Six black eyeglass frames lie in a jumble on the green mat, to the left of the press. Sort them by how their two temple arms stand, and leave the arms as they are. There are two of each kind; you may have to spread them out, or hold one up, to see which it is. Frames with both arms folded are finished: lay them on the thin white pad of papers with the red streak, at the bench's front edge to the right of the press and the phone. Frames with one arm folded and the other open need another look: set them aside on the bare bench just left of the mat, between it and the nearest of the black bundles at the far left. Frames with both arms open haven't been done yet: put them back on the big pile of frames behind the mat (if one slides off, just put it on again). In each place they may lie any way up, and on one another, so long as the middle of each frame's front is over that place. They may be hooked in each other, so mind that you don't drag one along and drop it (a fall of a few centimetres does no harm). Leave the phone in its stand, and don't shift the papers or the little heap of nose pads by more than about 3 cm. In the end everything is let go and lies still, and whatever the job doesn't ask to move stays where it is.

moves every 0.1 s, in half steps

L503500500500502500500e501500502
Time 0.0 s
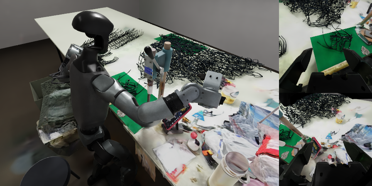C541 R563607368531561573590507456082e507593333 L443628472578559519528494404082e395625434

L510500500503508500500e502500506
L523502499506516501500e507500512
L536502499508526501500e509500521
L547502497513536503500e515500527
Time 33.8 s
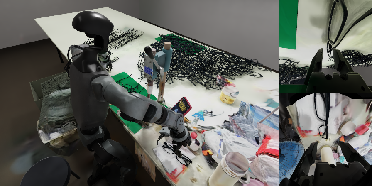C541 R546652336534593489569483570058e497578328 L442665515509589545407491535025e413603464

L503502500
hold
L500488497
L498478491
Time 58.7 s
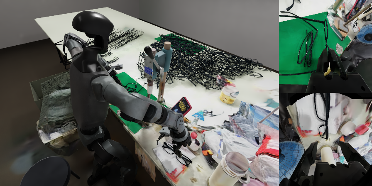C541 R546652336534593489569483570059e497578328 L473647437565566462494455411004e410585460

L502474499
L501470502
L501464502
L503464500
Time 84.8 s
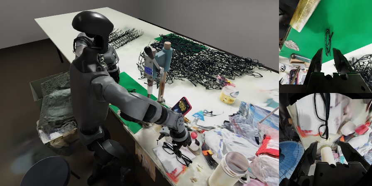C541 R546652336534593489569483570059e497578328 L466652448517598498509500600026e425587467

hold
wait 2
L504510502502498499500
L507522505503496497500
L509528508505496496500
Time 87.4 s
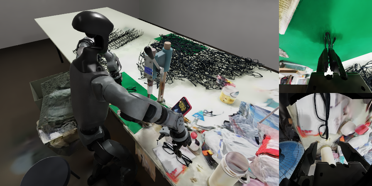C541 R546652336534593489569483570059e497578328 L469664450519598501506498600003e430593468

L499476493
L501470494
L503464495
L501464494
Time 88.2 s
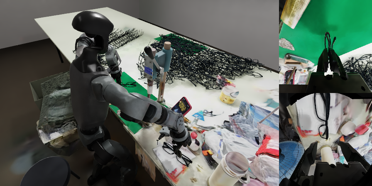C541 R546652336534593489569483570059e497578328 L469654449519598501506498600003e428588467

L501468494
L502464496
L501464494
L499464496
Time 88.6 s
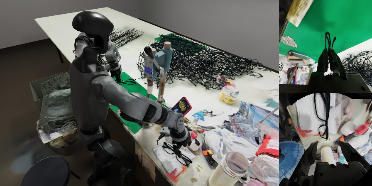C541 R546652336534593489569483570059e497578328 L469648449519598501507498600003e427585467

L499472496
L500484497
L502492496
L503494497
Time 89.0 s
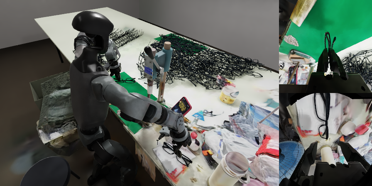C541 R546652336534593489569483570059e497578328 L469646449518598501507498600003e426584466

L504496499
L504496499
L504496499
L503496497
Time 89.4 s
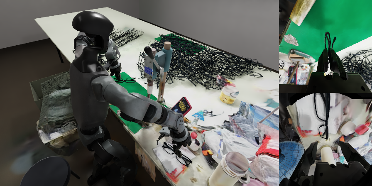C541 R546652336534593489569483570059e497578328 L469646449519598501506498600003e426584466

hold
hold
hold
hold
L502502496e503500500
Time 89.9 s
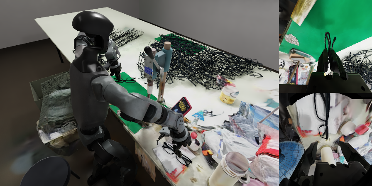C541 R546652336534593489569483570059e497578328 L469645449519598500506499600003e426584466

L507504484493502504497e515502503
L515508464484506508497e534504506
L521510447475506513497e551508505
L522510427467506517497e565512503
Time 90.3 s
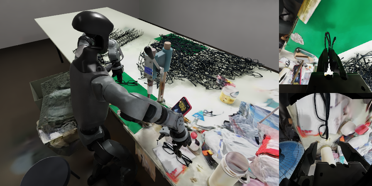C541 R546652336534593489569483570059e497578328 L472646444515599493510505599003e432585467

L524508410460506520497e574516498
L527504395457508523497e583520491
L528500383454506526497e588524481
L524494376453506528497e589526473
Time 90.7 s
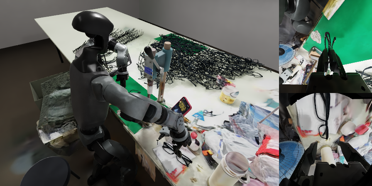C541 R546652336534593489569483570059e497578328 L477648423497594466515534593003e449589465

L520486374453504528497e583528465
L513482375456504529497e575528459
L510478380461502528497e565528456
L506476391464502525497e555524454
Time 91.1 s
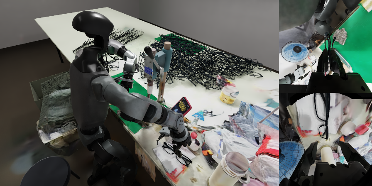C541 R546652336534593489569483570059e497578328 L479645400480581444512558580003e463594457

L504476408469500523497e542520460
L502480431476498518497e530516467
L501486457485498513497e517510480
L502492480492498506497e506504492
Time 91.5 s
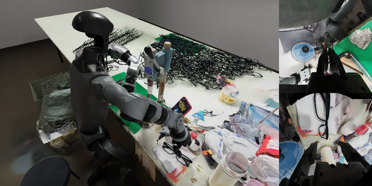C541 R546652336534593489569483570059e497578328 L480642389473571435506569572003e468597452

L501494492
L496496495
L496496495
L497498497
L497498497
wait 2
R487504513505498503500e497500497
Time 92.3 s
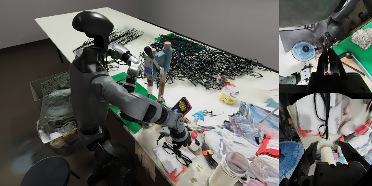C541 R546652336534593489569483570059e497578328 L480642388473570434505569572003e469597451

R456510550520492517500e490500491
R411512600539480535500e480502483
R365502644556468549500e472506476
R328482666566456557500e467508473
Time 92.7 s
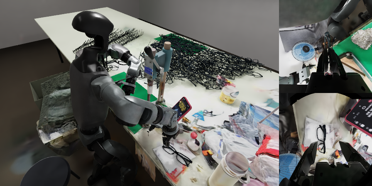C541 R531652353516598515564478574059e493579324 L480642388473570434505570572003e469597451

R314454670570446556500e465512474
R318432651566442549500e469516479
R340428614555446538500e475516482
R384444570537462526500e483510488
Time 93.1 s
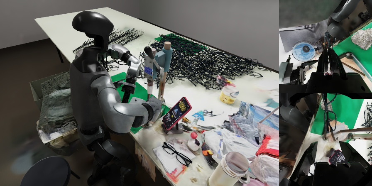C541 R504642376482586549547464580059e488581320 L480642388473570434505570572003e469597451

R436470532520480515500e493504495
R472488513506492508500
R488494507504496505500
R491496505
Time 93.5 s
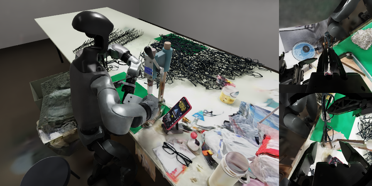C541 R499640379476582552544461581059e487581320 L480642388473570434505570572003e469597451

R493498504
R491498502
R491500502
R496500501
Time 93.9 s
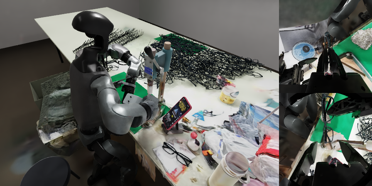C541 R498640379476582552544461581059e487581320 L480642388473570434505570572003e469597451

hold
hold
hold
hold
R498514510
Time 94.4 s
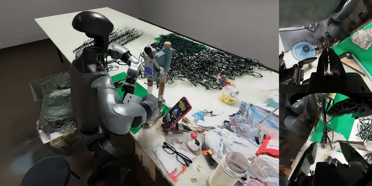C541 R498640379475581553544461581059e488581320 L480642388473570434505570572003e469597451

R496526517
R494532515
R497528513
R499522511
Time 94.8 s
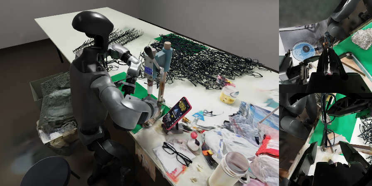C541 R497644382474581552544462581059e493580323 L480642388473570434505570572003e469597451

R499518508
R499516508
R499514508
R499514508
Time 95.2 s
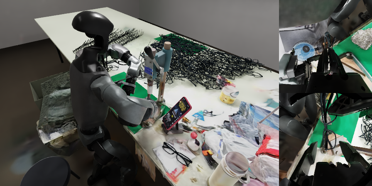C541 R496647384474581552545462581059e496579326 L480642388473570434505570572003e469597451

R499512508
R501508504500500497460
R501504502500500497460
R502502499500500497460
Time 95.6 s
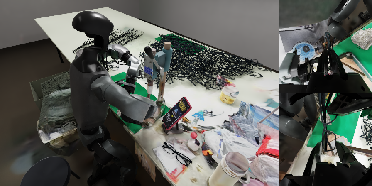C541 R496648385474581553545462581035e497579327 L479642388473570434505570572003e469597451

R502502499499498498465
R502502499499498498465
R502502499499498498465
hold
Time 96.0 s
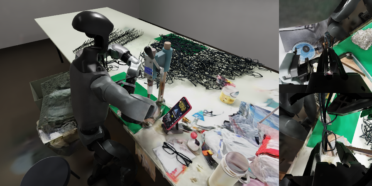C541 R496648385474581553545462581035e498579328 L479642388473570434505570572003e469597451

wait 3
L500498500500500500540
L500498500500500500540
L500498500500500500530
L501500502500500500510
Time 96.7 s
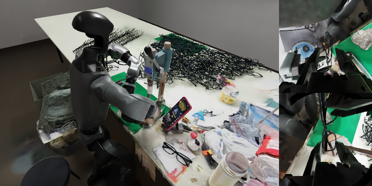C541 R496649384474582552543462582035e498579328 L479642388473570434504570572041e469597451

hold
hold
hold
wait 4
R503500497499502498490e497500497
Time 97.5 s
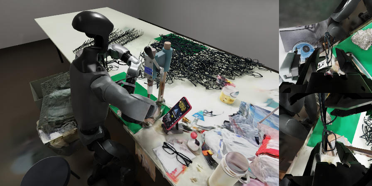C541 R496649385474581552544462581035e498579328 L479642388473570434505570572041e469597451

R517504489497504497490e497500497
R533508478493506495490e496498498
R553512464488510492490e496496498
R568512451484512490490e495496497
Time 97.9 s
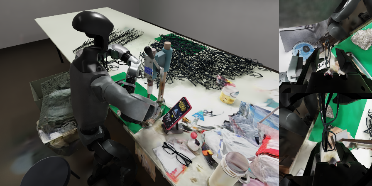C541 R500650381478584549546465581035e497579328 L479642388473570434505570572041e469597451

R583510437481516487490e495494497
R591506425480518485490e493492498
R596498412477520485490e493490498
R601488406476520481490e494490499
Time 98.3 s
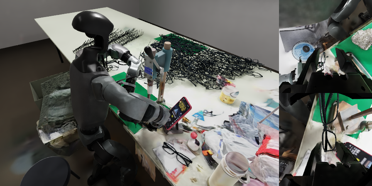C541 R516653366489592537554474580035e496577327 L479642388473570434505570571041e469597451

R598478398475522482490e494488499
R592470395473522480490e494488499
R588460396476522481490e494488499
R578454396476520481490e496488501
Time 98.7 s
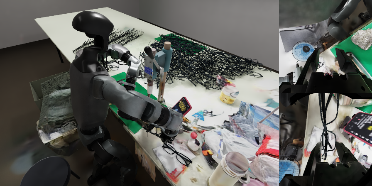C541 R530649347501598522562482577035e496576327 L479642388473570434505570571041e469597451

R564450402478518482490e496486501
R552450413480516483490e496486501
R545452429484514484490e496488501
R535458442487512487490e496492501
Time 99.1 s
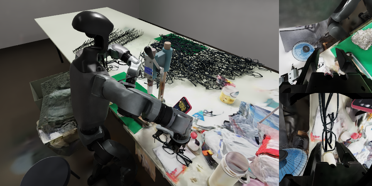C541 R538643334509599511567486573035e496574328 L479642388473570434505570572041e469597451

R524468460491508489490e497494500
R514480476495506494490e497496500
R507488484496504495490
R506490485
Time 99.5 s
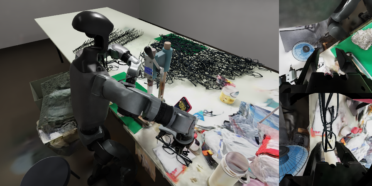C541 R540641332512599509568486572035e496574328 L479642388473570434505570572041e469597451

R503492487
R503492487
R503492487
R504496489
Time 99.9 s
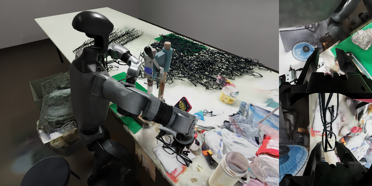C541 R540640331513599508568485572035e495573328 L479642388473570434505570572041e469597451

R502498490
R501498492
hold
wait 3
R500518500
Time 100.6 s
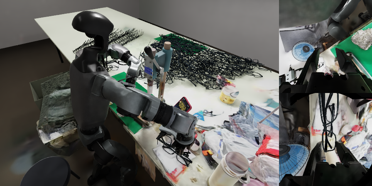C541 R540640330513599508568485572035e495574328 L479642388473570434505570572041e469597451

R500536500
R499552498
R497556500
R499556498
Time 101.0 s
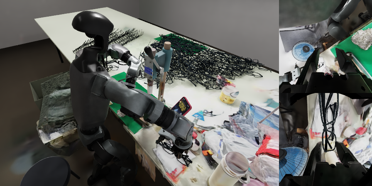C541 R540647331513599509568485571035e498576329 L479642388473570434505570572041e469597451

R499554496
R500554497
R501554494
R501550494
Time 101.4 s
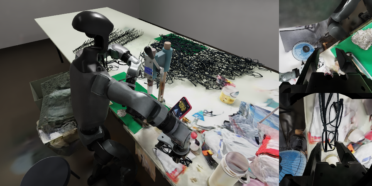C541 R540658331513599509568485571035e502581331 L479642388473570434505570572041e469597451

R501546494
R501528494498500501524
R501512494498500501524
R499502496500502500520
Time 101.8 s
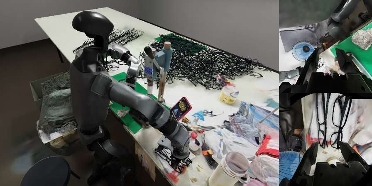C541 R540662330513599507568485572055e504584333 L479642388473570434505570572041e469597451

R497504500
R496504501
R496502498
hold
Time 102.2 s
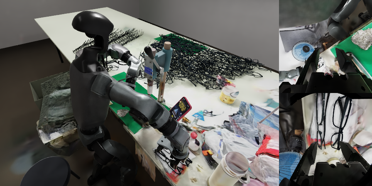C541 R540663330513599508568485571058e503583332 L479642388473570434505570572041e469597451

R496452498
R493404495
R493424504
R489474512501494504500
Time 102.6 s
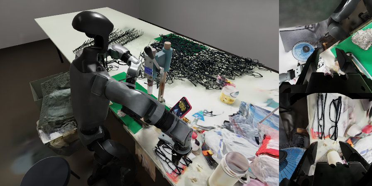C541 R540651328515599507570484570058e499577329 L479642388473570434505570572041e469597451

R493500511501494504500
R499498506
R501498504
R503498503
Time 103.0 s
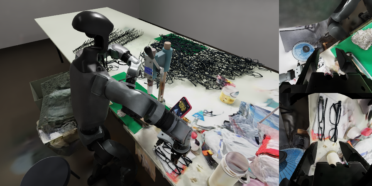C541 R539651329513599508569485571058e499577329 L479642388473570434505570572041e469597451

R503498503
hold
hold
hold
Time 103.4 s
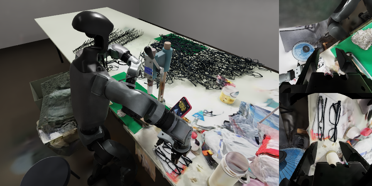C541 R539651330513599508569485571058e499577329 L479642388473570434505570572041e469597451

hold
hold
hold
hold
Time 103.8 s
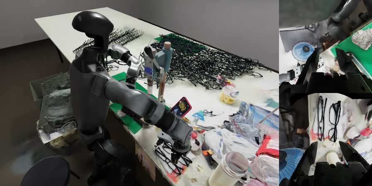C541 R539651330513599508569485571058e499577329 L479642388473570434505570572041e469597451

hold
hold
hold
hold
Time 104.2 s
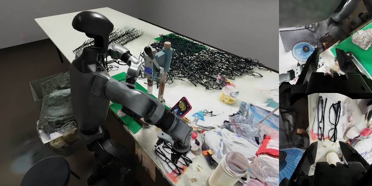C541 R539651330513599508569485571058e499577329 L479642388473570434505570572041e469597451

hold
hold
hold
hold
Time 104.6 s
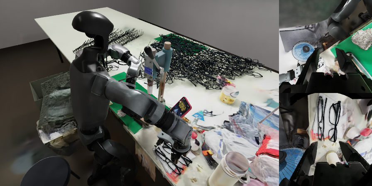C541 R539651330513599508569485571058e499577329 L479642388473570434505570572041e469597451

done
